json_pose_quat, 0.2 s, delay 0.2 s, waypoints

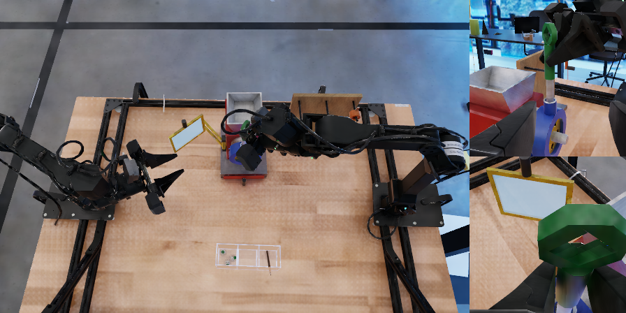R 105 0 284, 46 67 -59, 82 -57 -1, 15. L 6 165 302, 44 -90 -1, -90 -44 -1, 39. Camera -308 19 1022, 43 1 -91, 2 -100 0
{"right": {"position": [0.105, 0.000, 0.284], "rotation": [0.213, -0.791, -0.411, -0.400], "gripper": 0.015}, "left": {"position": [0.006, 0.165, 0.302], "rotation": [0.371, 0.601, -0.376, 0.600], "gripper": 0.039}}

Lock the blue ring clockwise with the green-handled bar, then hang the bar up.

{"right": {"position": [0.105, -0.021, 0.282], "rotation": [0.275, -0.774, -0.377, -0.428], "gripper": 0.000}, "left": {"rotation": [0.371, 0.603, -0.375, 0.598], "gripper": 0.040}}
